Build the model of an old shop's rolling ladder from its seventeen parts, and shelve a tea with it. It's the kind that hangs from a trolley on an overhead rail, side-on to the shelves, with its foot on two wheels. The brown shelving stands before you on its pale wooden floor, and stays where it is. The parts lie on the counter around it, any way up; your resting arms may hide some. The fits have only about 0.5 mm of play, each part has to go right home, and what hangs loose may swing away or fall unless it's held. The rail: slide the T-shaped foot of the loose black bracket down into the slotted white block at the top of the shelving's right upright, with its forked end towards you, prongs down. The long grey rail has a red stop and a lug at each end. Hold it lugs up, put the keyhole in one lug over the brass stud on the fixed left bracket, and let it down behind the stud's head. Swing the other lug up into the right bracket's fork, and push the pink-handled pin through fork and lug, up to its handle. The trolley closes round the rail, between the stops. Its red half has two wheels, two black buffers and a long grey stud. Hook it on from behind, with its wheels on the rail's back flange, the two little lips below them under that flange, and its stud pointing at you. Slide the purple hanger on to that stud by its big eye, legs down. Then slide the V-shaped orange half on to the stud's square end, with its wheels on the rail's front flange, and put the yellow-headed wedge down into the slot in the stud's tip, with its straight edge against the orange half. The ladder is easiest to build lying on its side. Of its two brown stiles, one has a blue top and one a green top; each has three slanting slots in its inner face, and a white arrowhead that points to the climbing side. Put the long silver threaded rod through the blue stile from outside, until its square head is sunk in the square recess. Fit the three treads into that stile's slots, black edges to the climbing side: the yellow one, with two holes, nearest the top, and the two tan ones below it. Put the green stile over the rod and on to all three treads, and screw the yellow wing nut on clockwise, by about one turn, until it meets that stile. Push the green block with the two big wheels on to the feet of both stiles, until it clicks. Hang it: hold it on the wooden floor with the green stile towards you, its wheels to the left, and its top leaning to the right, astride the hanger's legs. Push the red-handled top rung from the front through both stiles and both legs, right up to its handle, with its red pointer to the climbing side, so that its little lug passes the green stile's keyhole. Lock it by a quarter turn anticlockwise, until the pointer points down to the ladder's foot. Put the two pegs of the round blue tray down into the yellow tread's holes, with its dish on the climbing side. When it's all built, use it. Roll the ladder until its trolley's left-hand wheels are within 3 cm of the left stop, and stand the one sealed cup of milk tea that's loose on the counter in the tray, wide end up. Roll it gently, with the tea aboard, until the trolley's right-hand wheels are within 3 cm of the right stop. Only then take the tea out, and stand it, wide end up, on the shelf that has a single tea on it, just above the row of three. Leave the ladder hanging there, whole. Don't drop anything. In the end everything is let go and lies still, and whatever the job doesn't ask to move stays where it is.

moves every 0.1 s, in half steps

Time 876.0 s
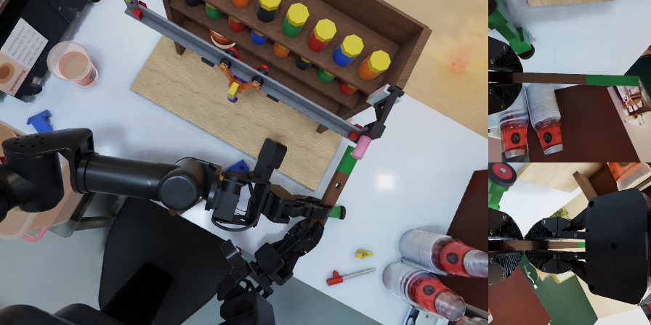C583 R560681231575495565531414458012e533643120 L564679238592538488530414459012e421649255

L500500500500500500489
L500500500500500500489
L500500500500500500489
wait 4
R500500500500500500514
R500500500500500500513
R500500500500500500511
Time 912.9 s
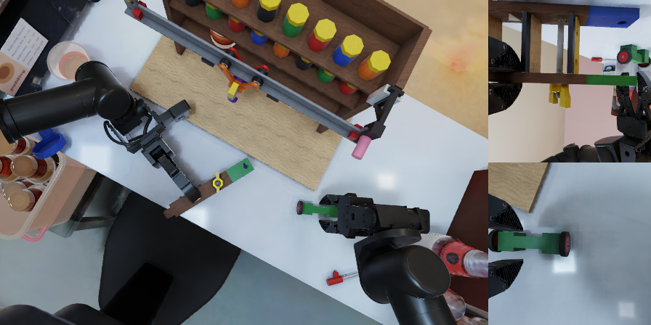C583 R567695235487599499492498400035e578598157 L489689244564499423499400501012e395640268

R511506502503506501500e496518489
R511506502503506501500e496520489
R508508499
R506504500
R505500502
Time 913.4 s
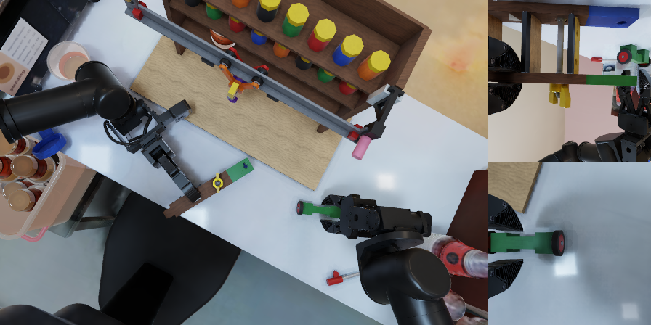C583 R569697235486599500488499401035e578601156 L489689244564499423499400501012e395640268

R503498503
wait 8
R496518501
R494536502
R491546499501502502500
R490548497
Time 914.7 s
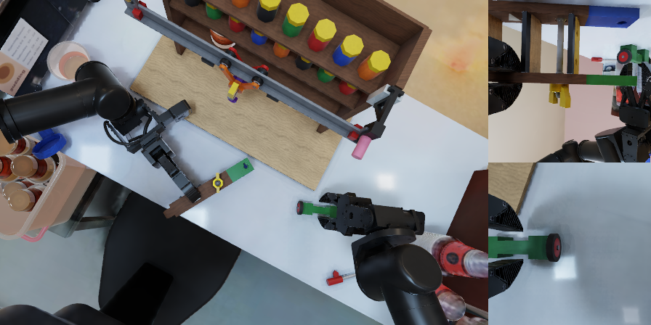C583 R569702236486599502488501401035e578603157 L489689244564499423499400501012e395640268

R492540496
R492530496e494530500
R497516497e494524496
R494508496
R498502501500500500466
